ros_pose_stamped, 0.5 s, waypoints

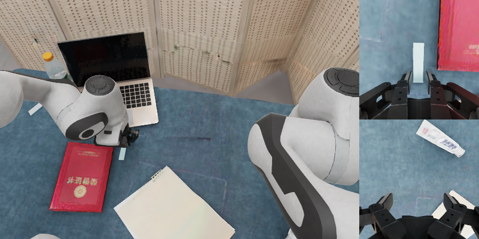R 367 -266 236, 0 -1 -100, -100 2 0, 85. L 461 205 23, 0 1 -100, -6 100 0, 24. Camera 70 -45 903, 50 7 -87, 13 -99 0
right_pose: {position: {x: 0.3669, y: -0.2664, z: 0.2362}, orientation: {x: 0.699, y: -0.715, z: 0.005, w: 0.003}}
right_gripper: {position: 0.0848}
left_pose: {position: {x: 0.4606, y: 0.2047, z: 0.0229}, orientation: {x: -0.030, y: 1.000, z: 0.003, w: 0.002}}
left_gripper: {position: 0.0245}

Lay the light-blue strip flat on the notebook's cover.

right_pose: {position: {x: 0.3669, y: -0.2663, z: 0.2361}, orientation: {x: 0.699, y: -0.715, z: 0.004, w: 0.003}}
right_gripper: {position: 0.0849}
left_pose: {position: {x: 0.4509, y: 0.1943, z: 0.0590}, orientation: {x: -0.019, y: 1.000, z: 0.001, w: 0.002}}
left_gripper: {position: 0.0000}
